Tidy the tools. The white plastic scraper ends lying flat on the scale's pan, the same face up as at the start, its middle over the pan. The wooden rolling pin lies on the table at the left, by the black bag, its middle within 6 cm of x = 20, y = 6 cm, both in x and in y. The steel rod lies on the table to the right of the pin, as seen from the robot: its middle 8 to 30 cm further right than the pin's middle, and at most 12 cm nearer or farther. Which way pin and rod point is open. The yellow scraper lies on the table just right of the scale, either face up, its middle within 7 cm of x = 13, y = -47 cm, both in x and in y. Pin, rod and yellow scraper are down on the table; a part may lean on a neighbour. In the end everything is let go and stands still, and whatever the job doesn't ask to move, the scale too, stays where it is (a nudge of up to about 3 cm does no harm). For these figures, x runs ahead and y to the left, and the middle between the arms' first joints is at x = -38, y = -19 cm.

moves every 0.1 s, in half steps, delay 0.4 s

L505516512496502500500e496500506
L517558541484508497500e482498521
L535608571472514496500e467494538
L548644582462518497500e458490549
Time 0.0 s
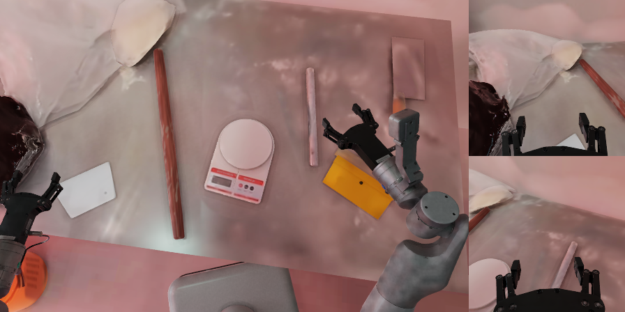C573 R562665326457528585589501545071e574691205 L404665293504527596600503495070e438691176

L549658570456518503500e458486551
L536638549459514507500e462486545
L520588526473508508500e476490530
L507534511490504505500e489494513
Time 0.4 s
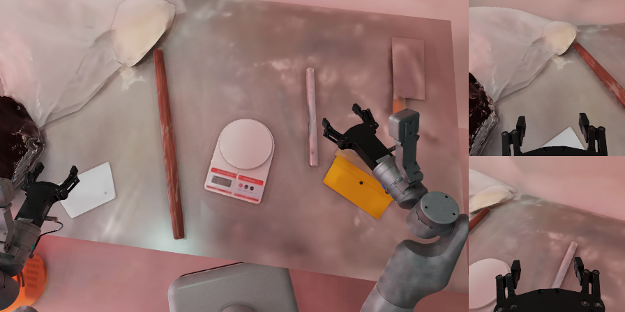C573 R562665326457528585589501545071e574691205 L409681302511541591599500488070e434690180

L502504506
L500496504
L500496504
L500496504
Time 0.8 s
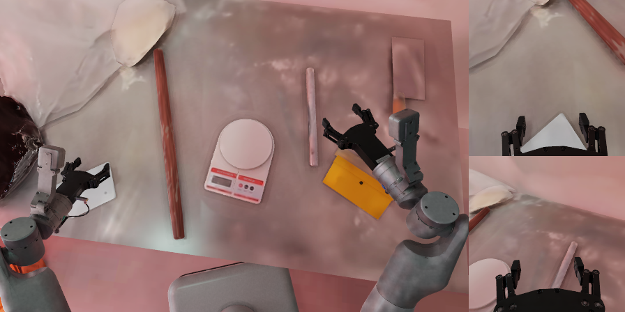C573 R562665326457528585589501545071e574691205 L415706310516562577598500480070e428688187

L500496504
L500496504
L500496504
hold
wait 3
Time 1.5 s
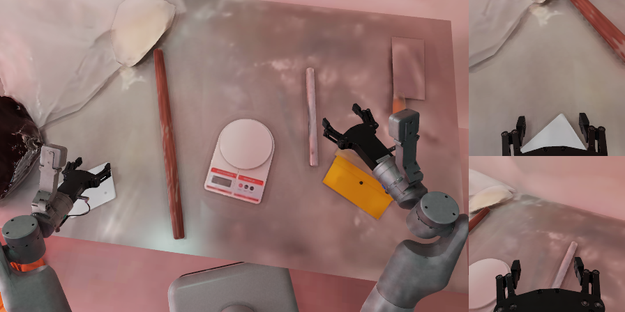C573 R562665326457528585589501545071e574691205 L415706310516562577598500480070e428688188

L500514500
L502530500500504500500
L506544498
L508554495498506498500
L507548489
L503538484
L503528486
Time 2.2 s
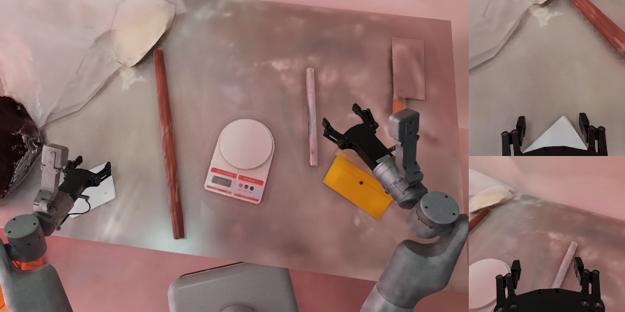C573 R562665326457528585589501545071e574691205 L415708311516561578598501478070e428688188

L501526486
L498518480
L496518472
L493518455
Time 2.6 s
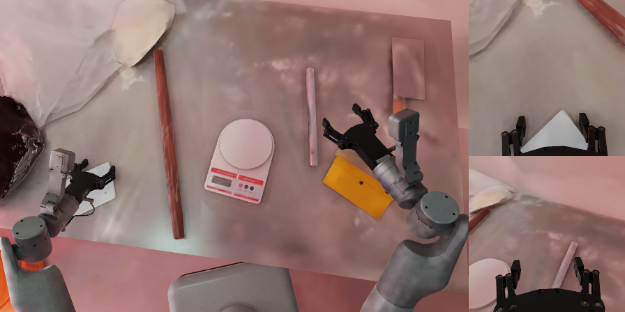C573 R562665326457528585589501545071e574691205 L416715310518561577597501476070e429689186

L490516445
L489516441
L489516441
L489516441
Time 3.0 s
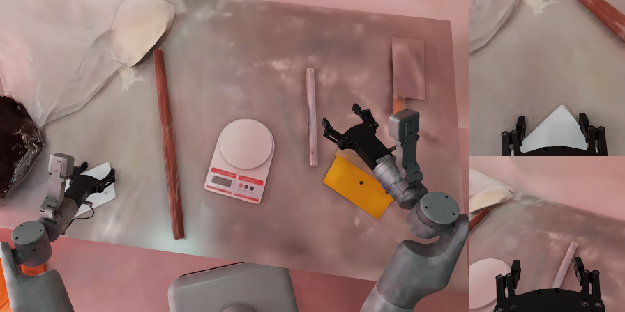C573 R562665326457528585589501545071e574691205 L415715307519560578597501476070e429689183

L488516443
L490516445
L492514447
L492514451
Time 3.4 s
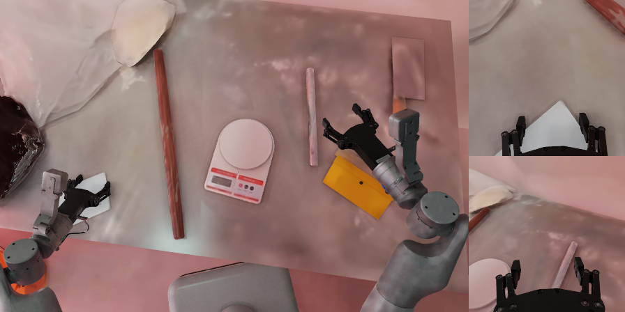C573 R562665326457528585589501545071e574691205 L413715298519560578597501476070e429689175

L492514453
L493514457
L495514463
L498504476
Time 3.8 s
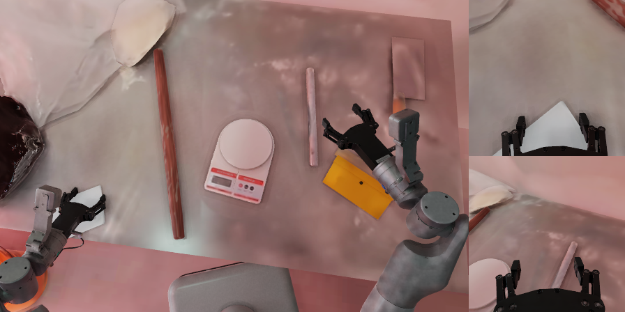C573 R562665326457528585589501545071e574691205 L411715290519560578597501476071e430688168

L499494486
L500470494
L502450500
L502460502
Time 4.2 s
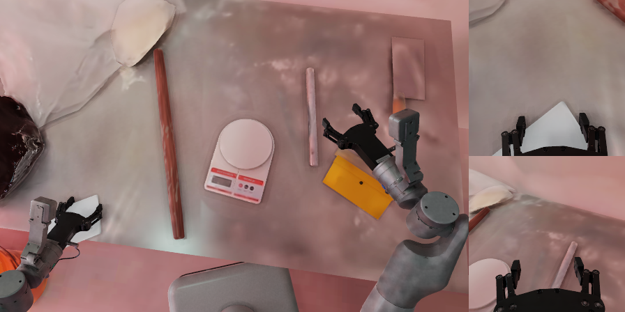C573 R562665326457528585589501545071e574691205 L409715285519560578597501476071e430687164

L500482502
hold
hold
L495496490501498488500
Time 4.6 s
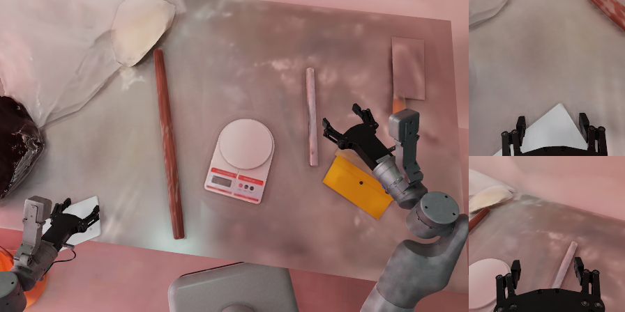C573 R562665326457528585589501545071e574691205 L410709284519562576597500476071e428686163

L489492481502494478500
L478494470500490470500
L479496462499488464500
L475498458497488462500
L477500456499488462500
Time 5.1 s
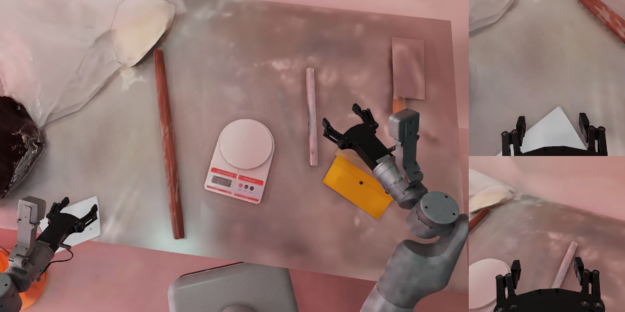C573 R562665326457528585589501545071e574691205 L409706283522559578597494477071e429686163

L475504456499488460493
L477508454499488460493e500492474
L475510456499488462488e496488470
L476516452497488462492
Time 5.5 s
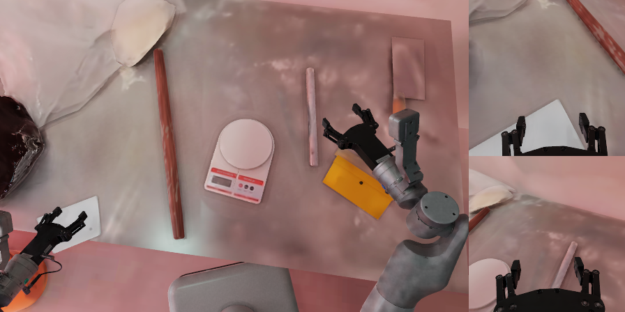C573 R562665326457528585589501545071e574691205 L405704277530552580594471483071e430686162

L478514452497488460487
L477514454499488460491
L477514454499488462487e493484465
L479512454499488460492e487480461
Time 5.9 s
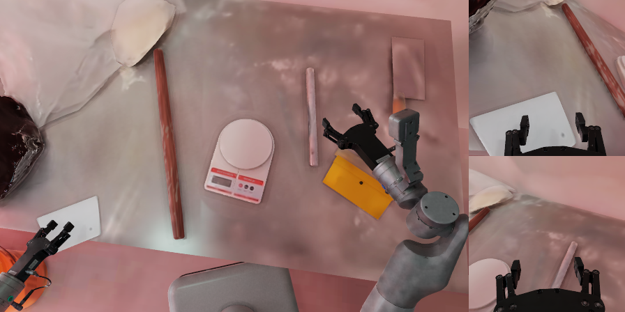C573 R562665326457528585589501545071e574691205 L401703270537541583584446489060e430685159

L480520450495490461488
L478516452497488462491
L479516456499488462488
L483520459499488460492e492484473
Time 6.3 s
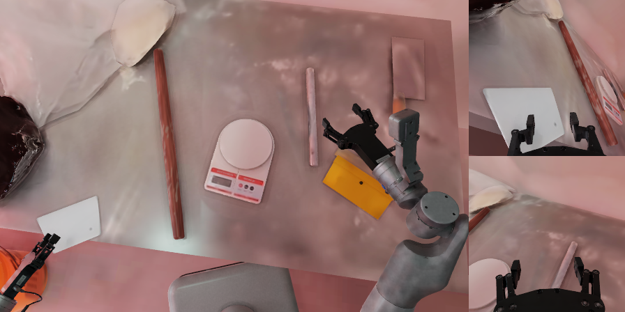C573 R562665326457528585589501545071e574691205 L397703262541528587565425494045e431684156

L487530465499488460495e490482475
L492546469495492463500
L497532482496496476500
L499524490498496480500
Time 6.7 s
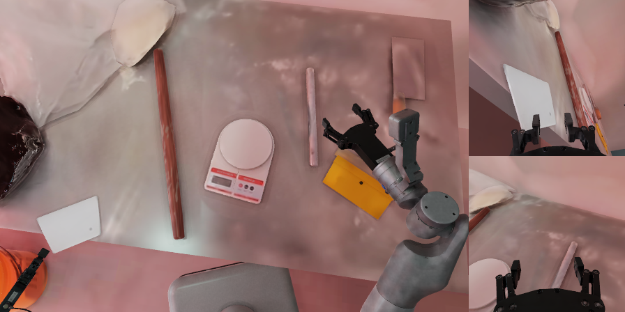C573 R562665326457528585589501545071e574691205 L392704254540513591539408497029e430683152

L500518496502494480500e491492491
L502520498502494480500e489490489
L505528490495498484500
L503520492497498490500
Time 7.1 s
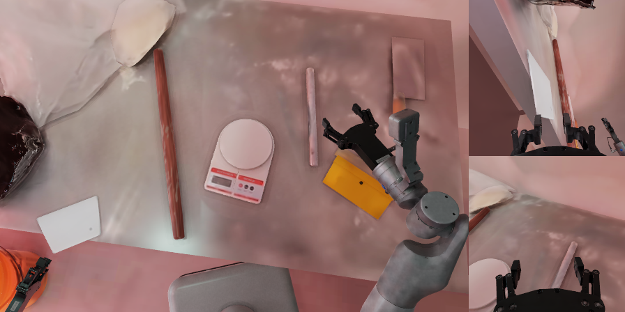C573 R562665326457528585589501545071e574691205 L390710250538509592522402500028e429681150

L502514496499498492500
L502512502501496488500e487488491
L502514504501496486500e483486491
L506526496495500488500
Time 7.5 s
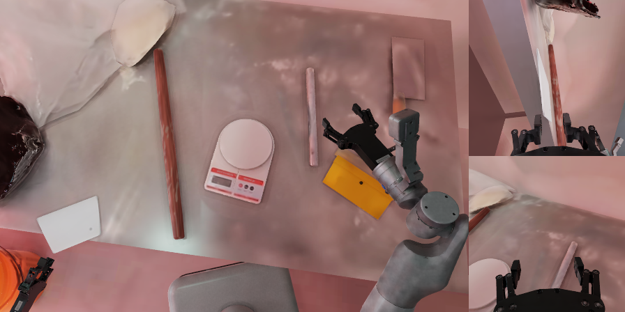C573 R562665326457528585589501545071e574691205 L390713250536503593510400500028e427680150

L504518494497498492500
L502506496
Le496496494
Le494494496
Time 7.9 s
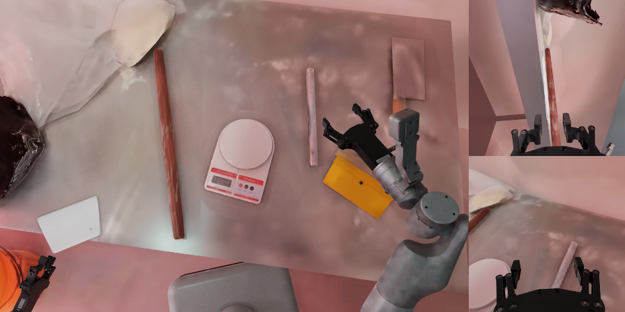C573 R562665326457528585589501545071e574691205 L390715251533500594502400499028e425679150

L504506496
L504506494
L502506494
L502506494
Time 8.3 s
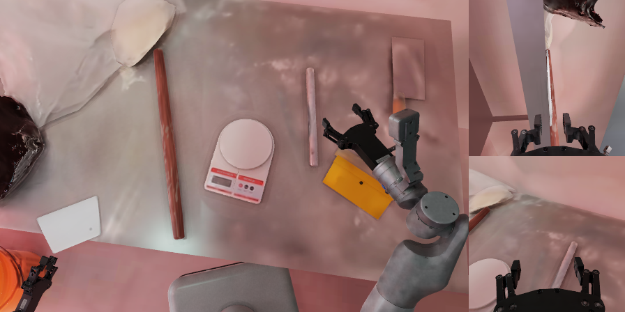C573 R562665326457528585589501545071e574691205 L390715251532499595500400499028e425679150

L502506494
L502506494
L502506494
L502504494
L500502496
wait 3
